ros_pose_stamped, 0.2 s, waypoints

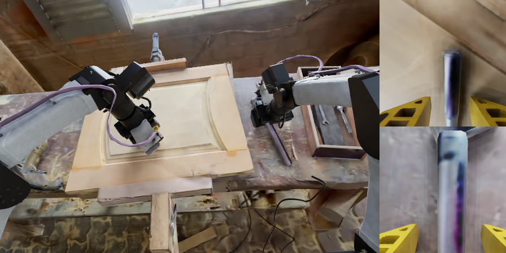R 448 -325 19, 39 7 -92, 17 -99 0, 56. L 361 55 117, 13 -17 -98, -56 80 -21, 34. Camera -47 -112 666, 61 6 -79, -4 -99 -11
right_pose: {position: {x: 0.4481, y: -0.3247, z: 0.0185}, orientation: {x: -0.976, y: -0.083, z: -0.202, w: 0.018}}
right_gripper: {position: 0.0561}
left_pose: {position: {x: 0.3607, y: 0.0552, z: 0.1168}, orientation: {x: -0.296, y: 0.949, z: -0.102, w: 0.035}}
left_gripper: {position: 0.0338}

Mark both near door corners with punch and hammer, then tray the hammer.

right_pose: {position: {x: 0.4481, y: -0.3247, z: 0.0185}, orientation: {x: -0.976, y: -0.080, z: -0.202, w: 0.018}}
right_gripper: {position: 0.0162}
left_pose: {position: {x: 0.3596, y: 0.0570, z: 0.1073}, orientation: {x: -0.300, y: 0.950, z: -0.088, w: 0.029}}
left_gripper: {position: 0.0000}
